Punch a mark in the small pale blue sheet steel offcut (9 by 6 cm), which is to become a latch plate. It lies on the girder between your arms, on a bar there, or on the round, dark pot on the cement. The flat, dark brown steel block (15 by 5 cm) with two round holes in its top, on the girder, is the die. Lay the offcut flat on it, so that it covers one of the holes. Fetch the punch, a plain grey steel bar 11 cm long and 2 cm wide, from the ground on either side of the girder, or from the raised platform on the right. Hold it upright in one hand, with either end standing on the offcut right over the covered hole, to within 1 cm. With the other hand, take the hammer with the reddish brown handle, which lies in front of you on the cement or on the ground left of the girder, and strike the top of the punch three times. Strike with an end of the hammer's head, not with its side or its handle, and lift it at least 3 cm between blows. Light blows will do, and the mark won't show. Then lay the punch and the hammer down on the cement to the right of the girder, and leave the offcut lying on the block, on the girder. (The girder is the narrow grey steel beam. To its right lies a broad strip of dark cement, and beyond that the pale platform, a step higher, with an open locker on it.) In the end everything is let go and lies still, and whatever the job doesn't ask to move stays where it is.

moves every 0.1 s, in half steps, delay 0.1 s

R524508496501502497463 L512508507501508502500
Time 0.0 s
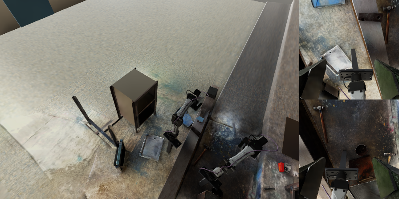C552 R699821361535588532567500426087 L606820473535590526562498422087

R548514493500504496463 L523516516502518503500
R583534485500510496477 L542532528500528507500
R611550476499514498500 L558546534499538510500
R632570465499516498500 L572558537498546511500
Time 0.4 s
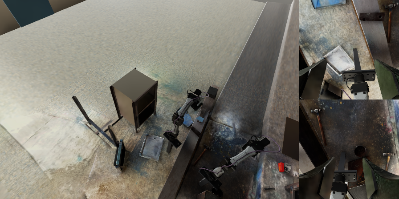C552 R708825358537588528562499421050 L610825477533592521556499417087

R640576459499516498500 L577560538499550510500
R643580455502516496500 L579558537501552509500
R644578454504514495500 L580556539503554505500
R643582453505514492500 L582554538504554502500
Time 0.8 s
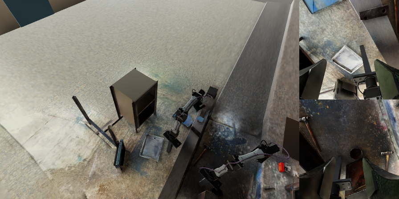C552 R728838349538590521551499414050 L621838483528596511536500407087

R642584451505514492500 L579558537502554503500
R639584450507514488500 L580562536502554503500
R640582448507514486500 L578566533502554503500
R642576444507514481500 L576568529502554503500
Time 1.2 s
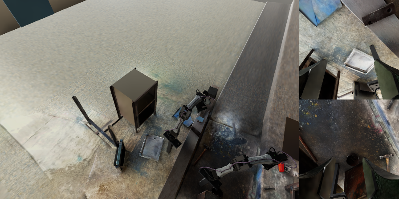C552 R747856339538591517541500409050 L632850490524597504513501401087

R644572443506514480500 L575570528502554503500
R644574443506514477500 L575572528503554501500
R643578441505514475500 L573578524501554502500
R639582439507516474500 L570580524501554502500
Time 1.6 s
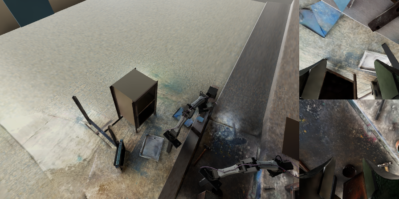C552 R765871328544589514532499405050 L642864495521598499489501401087

R638584437507516474500 L572582523503554501500
R634586435508518471500 L568586520503554501500
R632588436509518470500 L566588517503554501500
R622598438509518470500 L562596515501552502500
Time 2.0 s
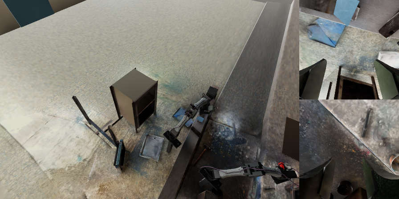C552 R780887319550586511524498403050 L651877499518598496469502405087

R616606440509518470500 L558602512501550502500
R593614452508518476500 L545606507498546504500
R579616463508516478500 L534606502496540505500
R558600479508512483500 L522592498494532506500
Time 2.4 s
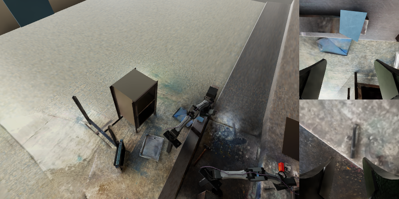C552 R794910309558581507514499401050 L659896502514599493447502415087

R546584487507508486500 L515578493493524504500
R534554490506506487500 L511554491495518503500
R531534492504506488500 L507538488494514502500
R528512492504504488500 L508520490496510500500
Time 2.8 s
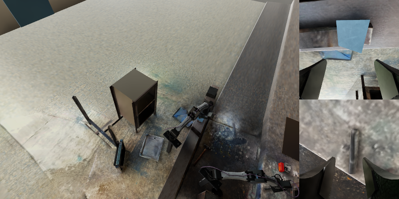C552 R796923308559581507512500401050 L660907502511599491441499419087

R524504494503504491500 L507512488496508500500
R522502493505504492500 L507508488496506500500
R520502494505504492500 L504508488496506500500
R516506495503502493500 L503508486494506502500
